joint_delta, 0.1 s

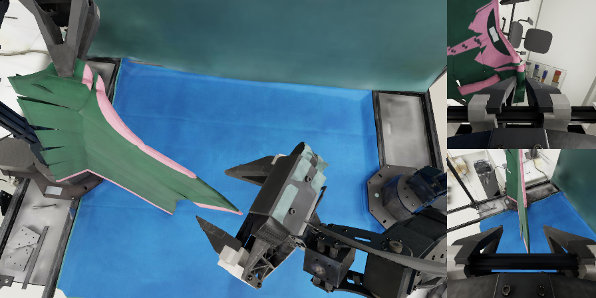R joints 36 15 -38 -51 78 53, -156 31 456, 37 80 -48, 91 -41 2, 68. L joints 27 -4 -43 -80 115 -48, -69 197 595, -87 -26 -42, -38 -22 90, 11. Camera -258 20 852, 40 3 -92, 11 -99 2

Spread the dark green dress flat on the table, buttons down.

R484499513508479496500 L500500500500500500489
